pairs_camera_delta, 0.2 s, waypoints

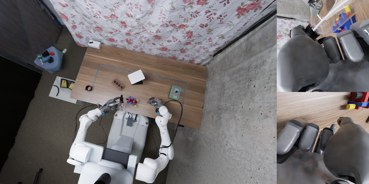R 101 97 1210, -78 16 61, -50 44 -75, 10, tips -23 -160 231, -22 -177 230, 0 -139 141, 17 -145 132, 34 -150 121. L -156 87 1119, 100 0 1, -1 -31 95, 57, tips -48 136 236, -48 207 235, -8 139 139, 10 147 132, 30 150 125. Camera 1305, 0 -20 -98

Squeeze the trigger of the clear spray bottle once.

R: position x=+0 y=+0 z=+0 rotation rx=+0.0 ry=+0.1 rz=+0.0 grip=-1 thumb thumb_x=+0 thumb_y=+0 thumb_z=+0 index index_x=+0 index_y=+0 index_z=+0 middle middle_x=+0 middle_y=+0 middle_z=+0 | L: position x=+4 y=+9 z=+3 rotation rx=-1.5 ry=+1.7 rz=+8.8 grip=-1 index index_x=+0 index_y=+0 index_z=+0 middle middle_x=+0 middle_y=+0 middle_z=+0
